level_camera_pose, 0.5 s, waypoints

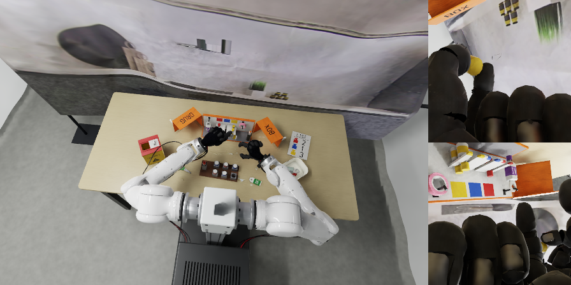R 164 1210 575, -76 65 8, 12 27 -96, 32, tips -43 -142 186, -25 -180 187, -25 -129 97, -21 -133 86, 2 -125 79. L 96 1141 629, 80 55 24, 39 -77 50, 13, tips -28 137 199, -11 153 190, -20 121 109, -9 124 99, 0 122 84. Camera 1372, 1 89 46, 100 -1 0
R541802394424565508512527404032t500500500i500500500m500500500r500500500l500500500 L524785407580555524539423550013t500500500i500500500m500500500r500500500l500500500

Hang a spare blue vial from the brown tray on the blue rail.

R536815385472596507535517408035t501500500 L527805410539587529580452535000
